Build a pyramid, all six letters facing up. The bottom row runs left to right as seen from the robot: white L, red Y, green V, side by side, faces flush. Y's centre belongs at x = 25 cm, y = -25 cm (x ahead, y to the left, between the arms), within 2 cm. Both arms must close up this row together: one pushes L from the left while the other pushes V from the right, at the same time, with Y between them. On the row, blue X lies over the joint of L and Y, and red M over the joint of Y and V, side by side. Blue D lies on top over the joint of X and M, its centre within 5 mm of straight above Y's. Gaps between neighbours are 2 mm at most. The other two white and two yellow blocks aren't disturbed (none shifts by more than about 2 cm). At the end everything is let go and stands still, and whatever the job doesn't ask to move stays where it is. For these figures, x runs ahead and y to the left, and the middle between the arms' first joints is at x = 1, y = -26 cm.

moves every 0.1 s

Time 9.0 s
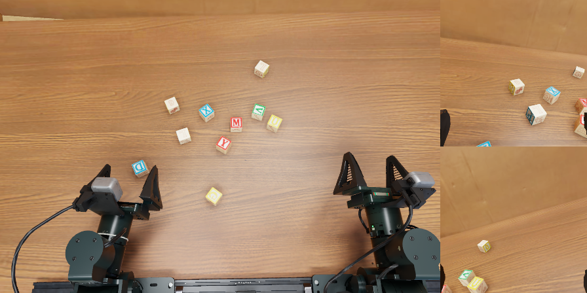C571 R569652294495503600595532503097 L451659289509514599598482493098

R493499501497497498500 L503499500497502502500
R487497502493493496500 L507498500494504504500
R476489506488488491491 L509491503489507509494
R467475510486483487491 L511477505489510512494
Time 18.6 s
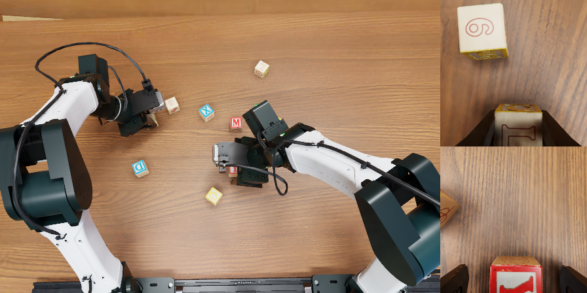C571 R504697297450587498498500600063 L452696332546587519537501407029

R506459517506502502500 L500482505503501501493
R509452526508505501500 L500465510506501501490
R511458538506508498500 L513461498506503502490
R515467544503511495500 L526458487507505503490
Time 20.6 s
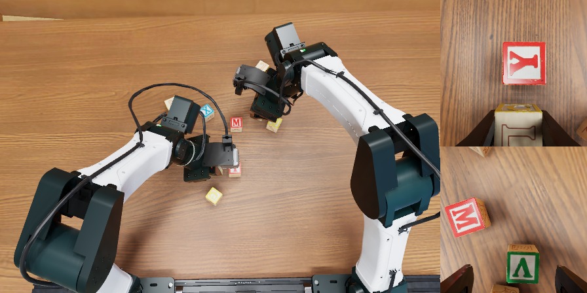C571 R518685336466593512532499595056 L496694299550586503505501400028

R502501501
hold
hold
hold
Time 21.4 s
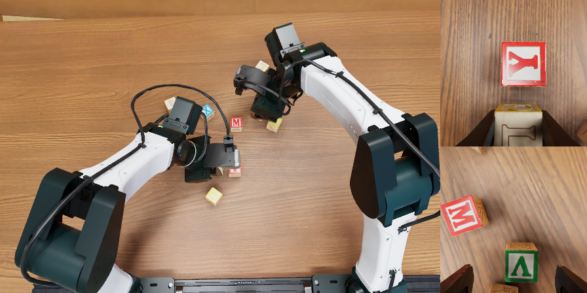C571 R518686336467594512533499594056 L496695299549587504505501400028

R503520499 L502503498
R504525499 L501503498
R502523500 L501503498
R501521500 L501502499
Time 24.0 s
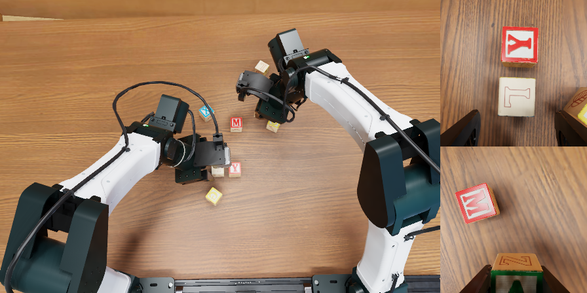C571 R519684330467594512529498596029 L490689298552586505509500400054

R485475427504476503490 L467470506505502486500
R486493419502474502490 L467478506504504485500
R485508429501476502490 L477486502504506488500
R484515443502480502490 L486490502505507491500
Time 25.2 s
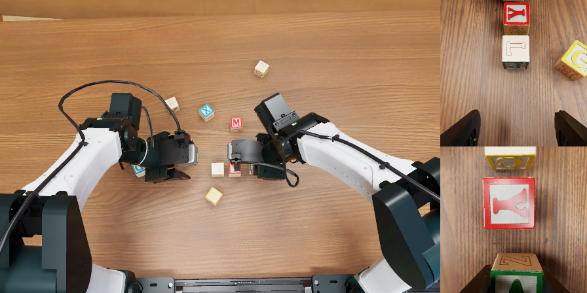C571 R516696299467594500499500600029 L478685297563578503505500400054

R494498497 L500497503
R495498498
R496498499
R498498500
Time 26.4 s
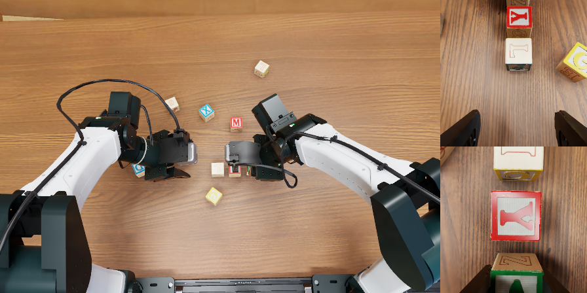C571 R514695298465594499496499600029 L478684298564577504505501400054

R498505499
R501505500
R502505499
R503504500499503499490
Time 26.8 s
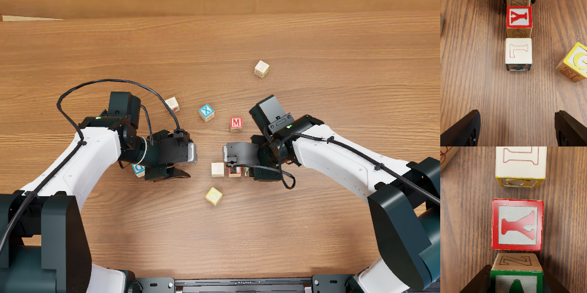C571 R513696298465594499495499600029 L478684298564577504505501400054

R503504500499503499490
R503504499499503498490
R504504499499503498490
R504504499
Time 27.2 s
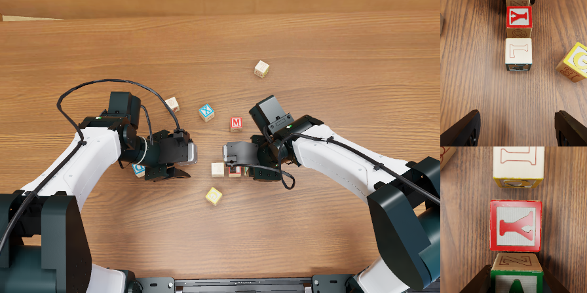C571 R513696298465594500497499600029 L478684298564577504505501400054

R503503499
R502502500
hold
hold
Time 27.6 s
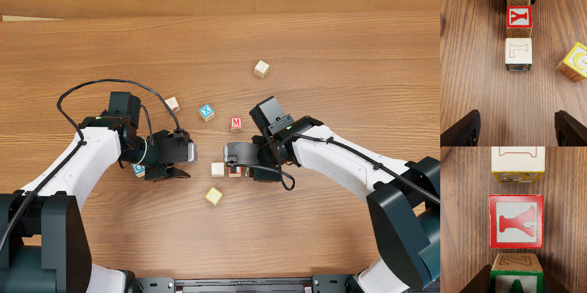C571 R514697298466594500498499600029 L478684298564577504505501400054

hold
hold
R500500500500499500536
R500500499500499500536
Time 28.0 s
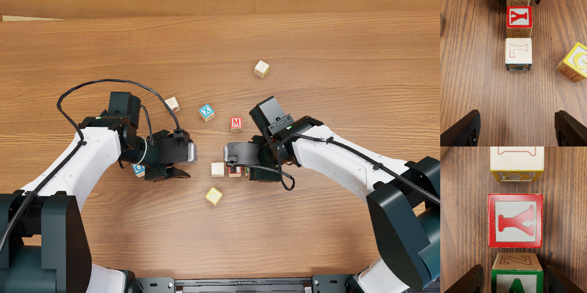C571 R514697298466594500498499600053 L478684298564577504505501400054

R500499500500499500521
hold
R508490503501500502500 L507513493497501501460
R516482506502501504500 L514526486494502502460
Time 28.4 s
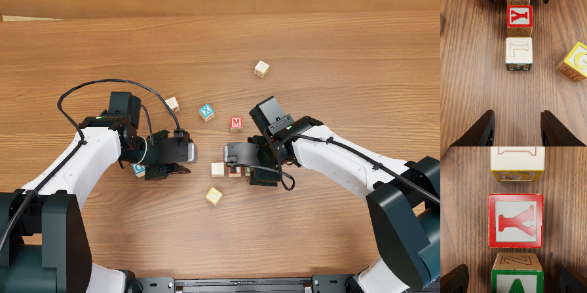C571 R514697298466594500498499600063 L479685298564577504505501400024

R521482507503501512500 L518539485494501503477
R523483508503500520500 L521546481493501503495
R520493503501499525500 L519536486494500502500
R516500498499497528500 L517524489496499501500
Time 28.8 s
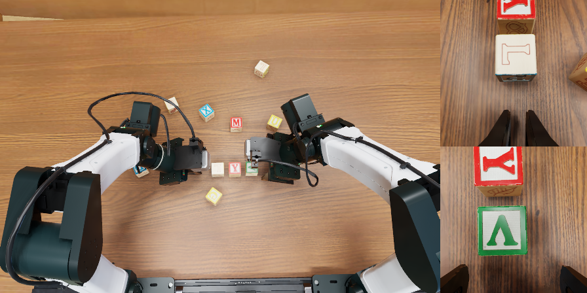C571 R523696300453588502503499600063 L485696298563578502503501400010

R507499495499496525500 L514510496498498500500
R499497497500495521500 L511502498499498500500
R489497495500494514460 L507502496
R485498495500495508460 L505502495
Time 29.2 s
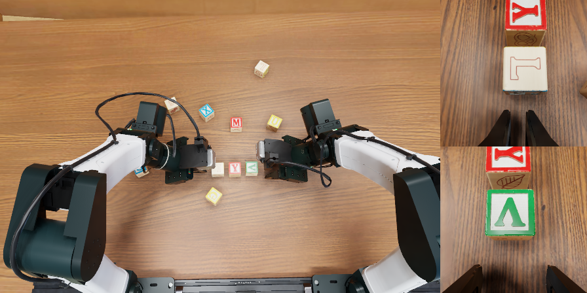C571 R524698299439579500500500600034 L487696299563577504505501400010

R488497496500497505467 L504503494
R493497497500498504486 L504503494
R496497497499499504493 L504503494
R497497498499500503500 L504503494
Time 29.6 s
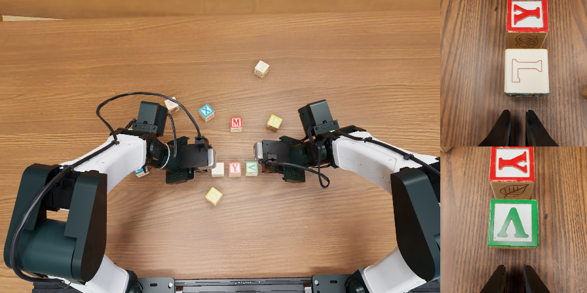C571 R522698299438578499498500600011 L488696299563577504506501400010

R497497499499500503500 L503503493
R497497499499500503500 L501502494
R497498499 L500501496
R498498500
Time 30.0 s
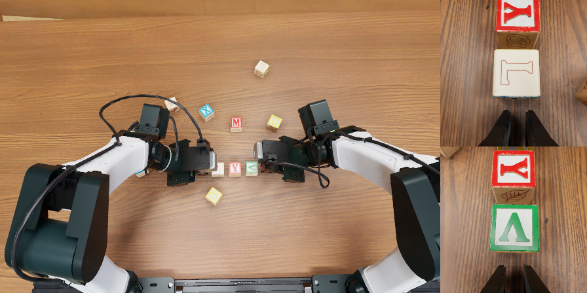C571 R522697299436577499498500600011 L488697297563578503505500400010

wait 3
L500498501
L500498501
hold
L501498501
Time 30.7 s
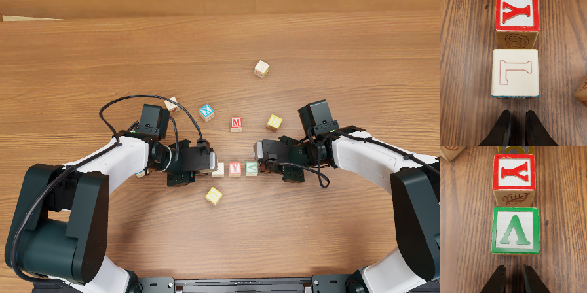C571 R521697298435576498498500600011 L488697297563578503505500400010

hold
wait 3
R499497502502500500500 L502496502501500499500
R497493503503500501500 L504493504502500499500
R495493503 L505494503
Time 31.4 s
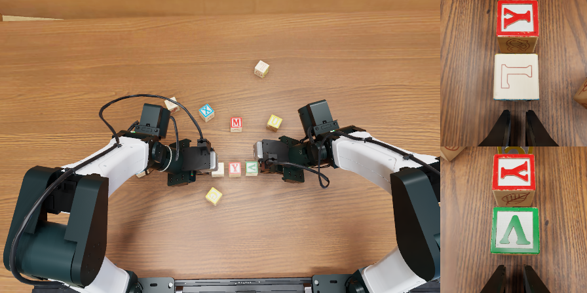C571 R521697298435576498498501600011 L489696297563578504505501400010

R494493503503500501500 L506496503
R492494502503499501500 L506498502
R490494502503499501500 L507498502
R490494502503499501500 L507499502
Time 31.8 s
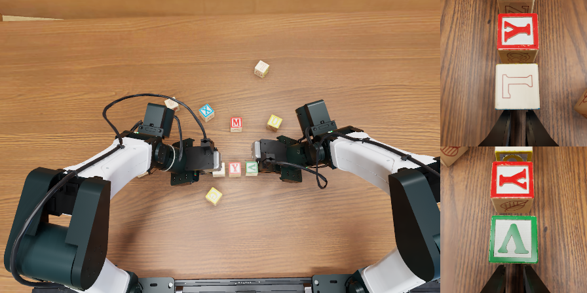C571 R520697299435576499498500600011 L491696298563577504504502400010

R490494502 L507499502500499499500
R491494502 L506499503
R491495502 L505499501
R493495503 L504500501
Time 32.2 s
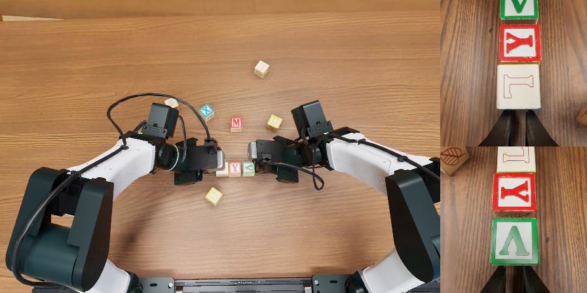C571 R518696298434575498498500600011 L493695298564577505505502400010

R494495503 L504500501
R495495503 L502500501
R496495504
R496495504503499501500
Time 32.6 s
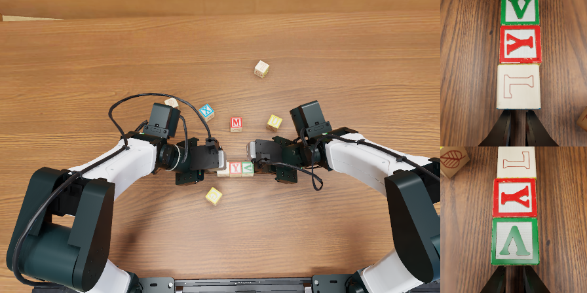C571 R517696298434575498498501600011 L493695298564577505505502400010

R496495504503499501500
R496495502 L501500500
R496496501502499500500 L501500498499500499500
R497496497 L502500495
R497496494500499500500 L502500493498501499500
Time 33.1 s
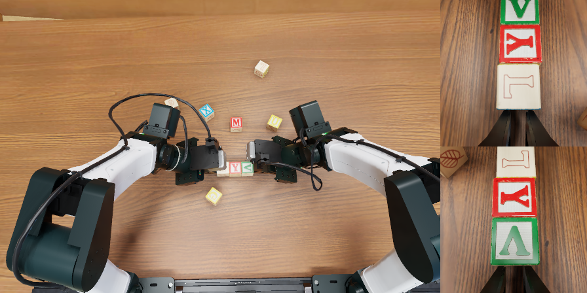C571 R517696298435576499498500600011 L493696298563577505506502400010

R497496491 L502500489
R497495488 L502500487
R498495487 L502500485
R498495488 L502499487
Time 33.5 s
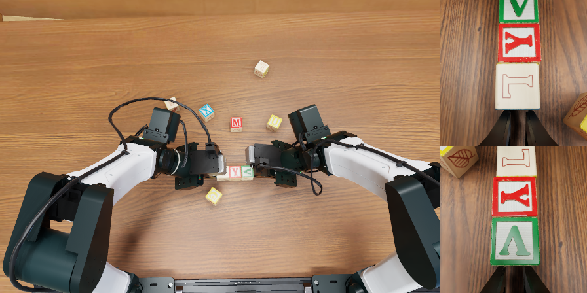C571 R517697295435576498498501600011 L493696295563578504505501400010

R498495492 L503499490
R498495493 L503499492
R505498496500501501500 L495502495498499499500
R512502498499502500500 L488505496496498500500
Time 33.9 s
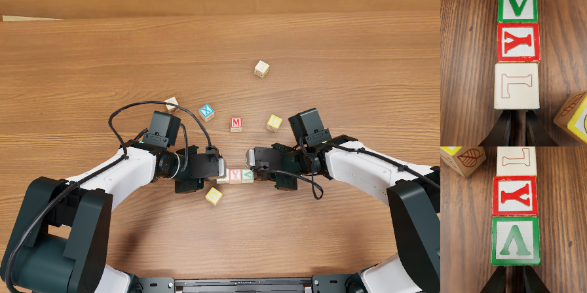C571 R517697294435576498498502600011 L493696293563578504506500400010

R511501498 L489505496497499500500
R508500496500499500500 L493504495498501499500
R506499496 L495504495
R505499497 L496503495
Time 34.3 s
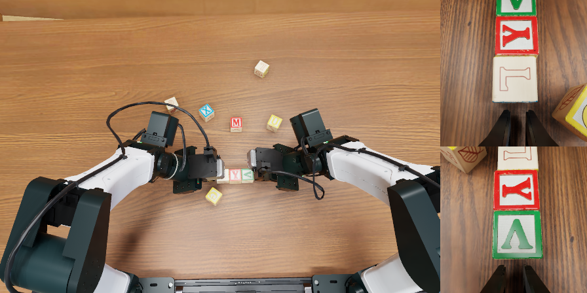C571 R518697293436576498498502600011 L492696293563578504505500400010

R504498498 L496503496
R504498498 L496503496
R505499498 L496503496497500499500
R504498499 L496503496497500499500
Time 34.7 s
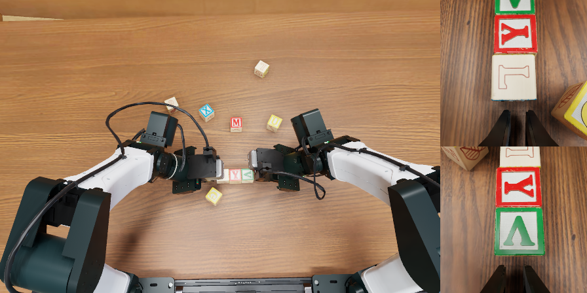C571 R519697293436577497498502600011 L491696293563578503505500400010

R503498499 L497503497
R501498499 L499503498
L499503497
L499503497
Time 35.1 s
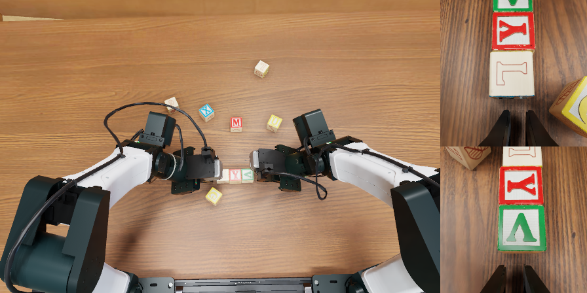C571 R519697293435576497497501600011 L491696292564577502505499400010

L499502499
hold
hold
hold
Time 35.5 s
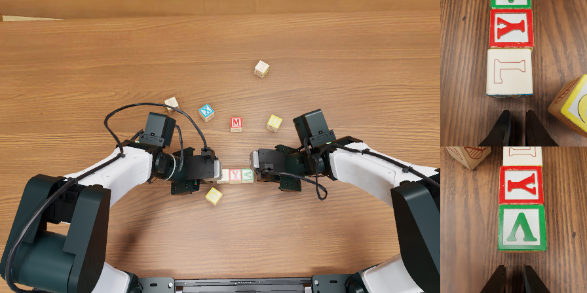C571 R519697293435576497497501600011 L491697292564577502505498400010

hold
R496500499 L504499500500500500495
R492500498500499501500 L508499499501501500495
R491500498 L509499499
R491499499 L510499499
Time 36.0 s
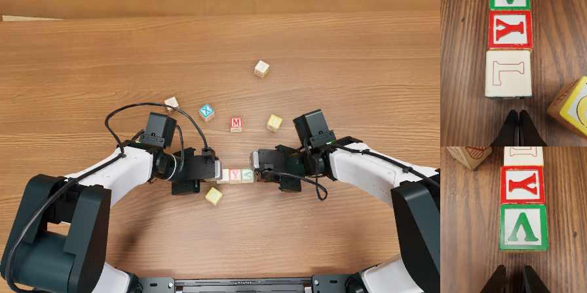C571 R519697293435576497497501600011 L491697292564577501504498400001

R490500499 L510499500
R489500499 L510499500
R490500500 L508500500
R492500500 L506500500
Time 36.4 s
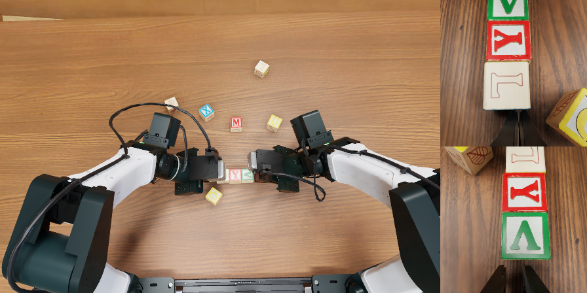C571 R518697292435576497497502600011 L493697292564577501504498400001

R493500498 L504500499499500500500
R493500497499500500500 L504500497
R494501495 L504500495
R494500494 L504500494
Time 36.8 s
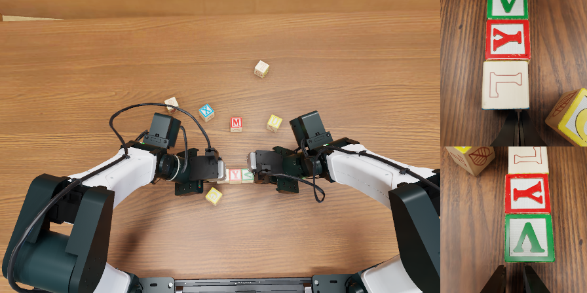C571 R518697291435576496497503600011 L493697291564577501505497400001

R495500494 L504500493499500500500
R494499496 L505498494
R494500497 L505497496
R494500498 L506496498
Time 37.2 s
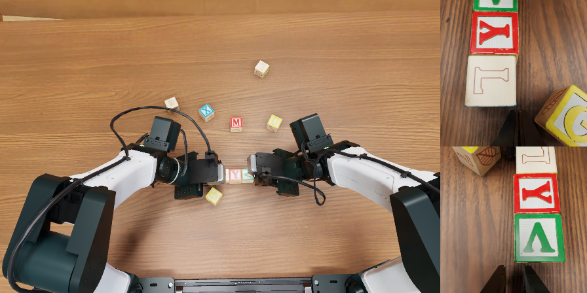C571 R518697290435576496497503600011 L493698289563577499505495400001

R501500500499500499500 L499495501502500500500
R507500503499501499500 L493496503502499501500
R507500504 L493496502
R504499505 L494495502
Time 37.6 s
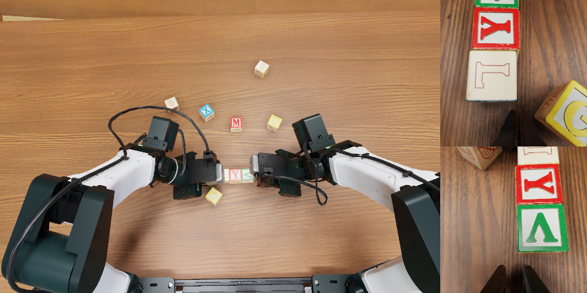C571 R519697290436576496498504600011 L492698289564577499506494400001

R501498503 L496495502503501501500
R500498503 L498495502503501501500
R499498503 L499495503503501501500
R499499503 L499495503503500501500
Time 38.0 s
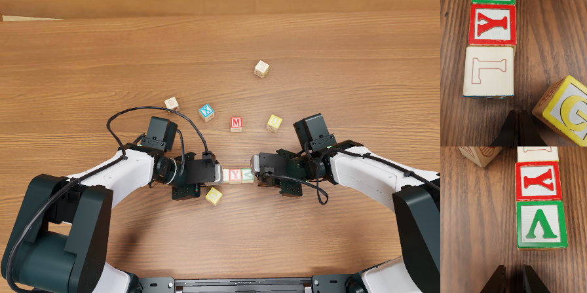C571 R520697290436576496498504600011 L491698289564577498505494400001

R499499503 L499495504503500501500
R499499503 L499495504504500501500
R499499503 L499497504
R499499503 L499499502
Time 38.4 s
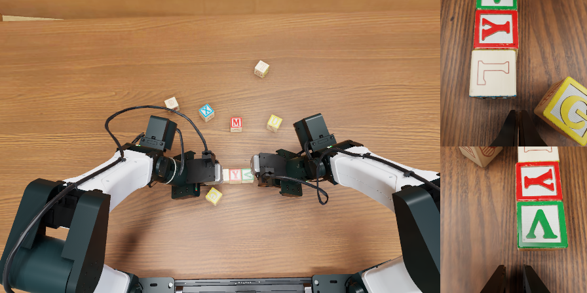C571 R520697290436576496498504600011 L491697289563577500505496400001

R499499502
R499499502
R499499502
R499499502
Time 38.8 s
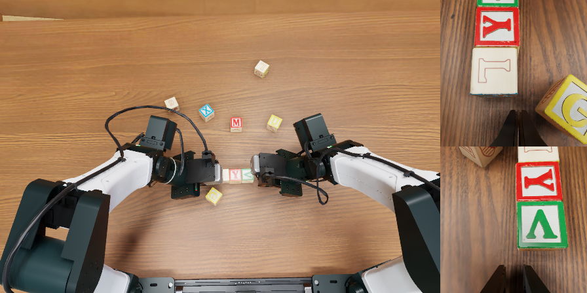C571 R520697290436576496498504600011 L491697290563578501505497400001

R499499502
R499499502
hold
hold
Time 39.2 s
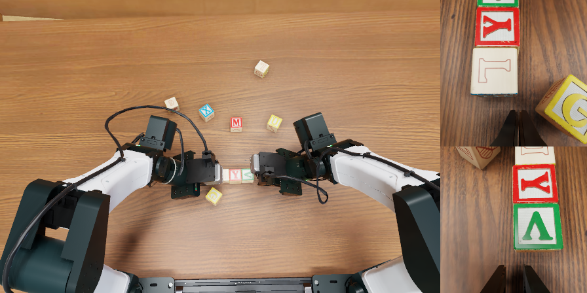C571 R519697290435576496498503600011 L491697289563578501505497400001

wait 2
R499498508503500499500 L501497509502500499500
R499495517506500499500 L501493518505499498500
R499497517505500499500 L502494519505499498500
R501502513504500498500 L502495520505499498500
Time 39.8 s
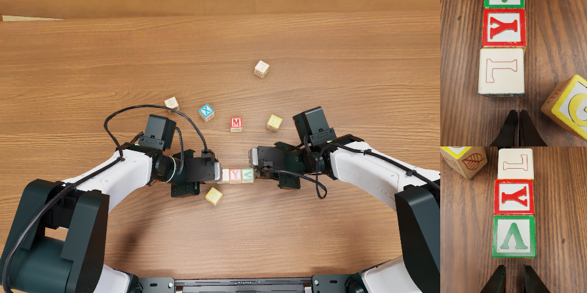C571 R518694294434575499497499600011 L491697291563578502505499400001

R499506504501499498500 L506496515503501499500
R496508499 L510498510
R497508497 L508501507
R500509497498501498500 L505503504499500500500
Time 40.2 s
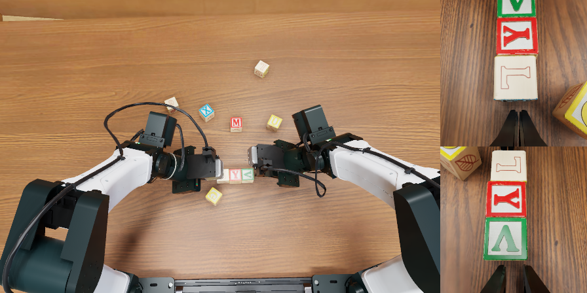C571 R518694296434575500497497600011 L492696293564577505505502400001

R501509494497501497500 L504504502
R501510494497500497500 L504504502
R501509495498500497500 L504504502
R501509495498500497500 L504504502
R501509495498500497500 L504504502
R501509495498500497500 L503502503
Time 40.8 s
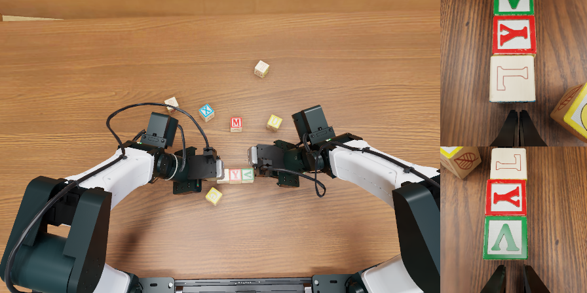C571 R518695295435576500497498600011 L492697293563577503505500400001

R500508495498500498500 L502500504
R500505496 L502499504
R501503496 L501499503
R501503497
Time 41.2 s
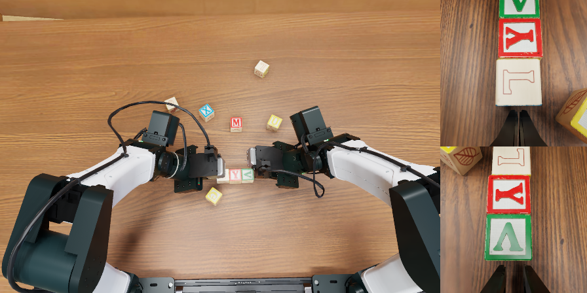C571 R518696295436576499497499600011 L492697294563577503505500400001

R501502497
R501502497
R500501498
hold
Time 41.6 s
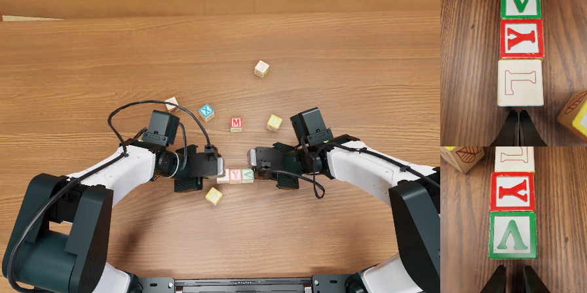C571 R518697294436577499497500600011 L493696294563577504505500400001

hold
L500501499500500500505
L500500499
R499500498 L501500497
R497499495 L502499495
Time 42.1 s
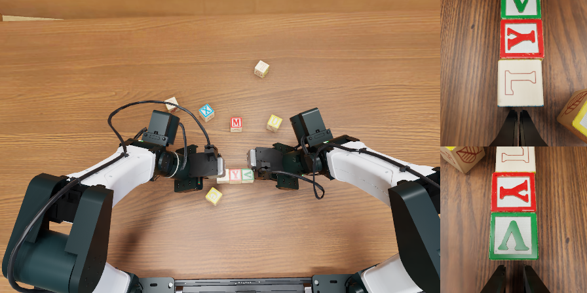C571 R518697294436577498497500600011 L493696294563577503505500400001

R496499495 L504499495
R496497498 L504499495
R498496501 L502499495
R497495500 L502499494
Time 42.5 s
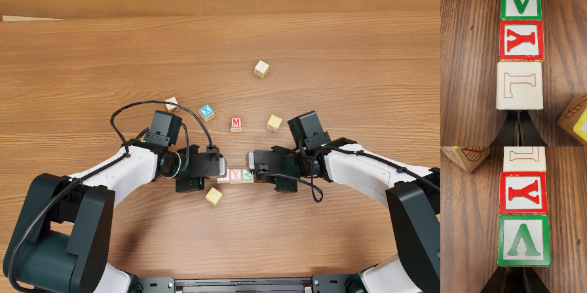C571 R517698293437577498498501600011 L493697294563578504506500400001

R497495498500500501500 L502499492499500499500
R497494497 L502499489498500499500
R497493495 L502499487
R497493493 L502498485
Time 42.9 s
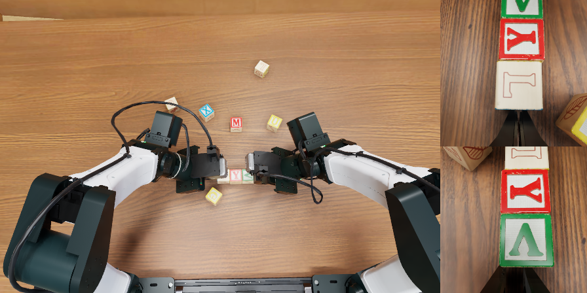C571 R517698291437578497498502600011 L493697293562578503506499400001

R497493493 L502498485
R497493495 L502496487
R497493497 L502496490
R497493499 L502496491
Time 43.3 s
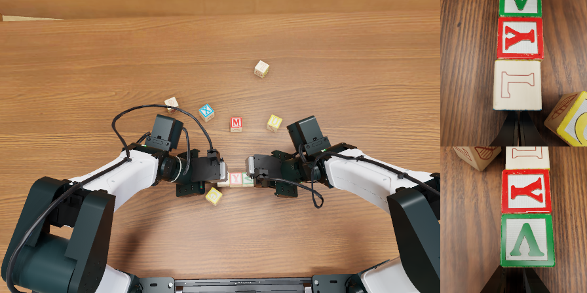C571 R517698290437578497498502600011 L493697291562578502506498400001

R503493504501500501500 L496497496
R509494509501501501500 L490497500500499498500
R509493508 L490497499
R506493507502499501500 L493496497500501498500
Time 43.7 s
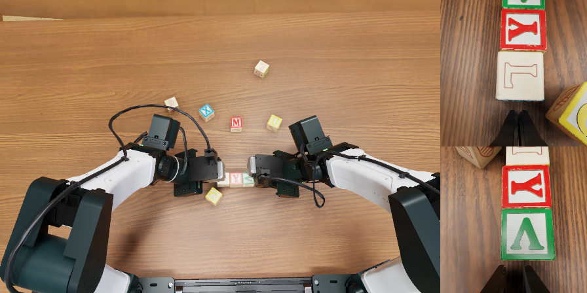C571 R518698290437577496498503600011 L492698291562579503507498400001

R504493507503498501500 L497496496
R503493507503499501500 L498496497
R503493508503500501500 L498495499
R502493508503500501500 L499495499
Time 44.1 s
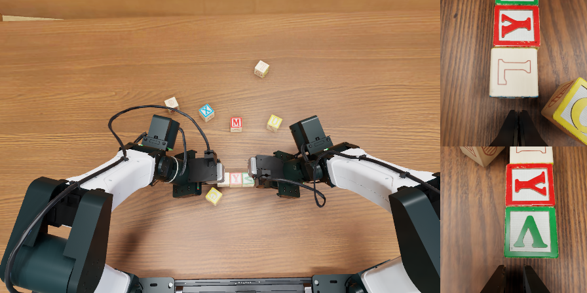C571 R519698289437577496497503600011 L491698291561579502505498400001

R502493508503500501500 L499495499
R502493508503500501500 L500496499
R500493508503500501500 L500496499
R499494506503500501500 L500497499
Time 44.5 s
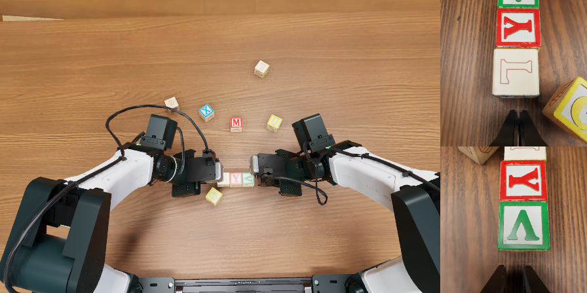C571 R519698290437577497497502600011 L491697291563578502505498400001

R498495504 L500498499
R499496502
R499498501 L499500498
L499501498
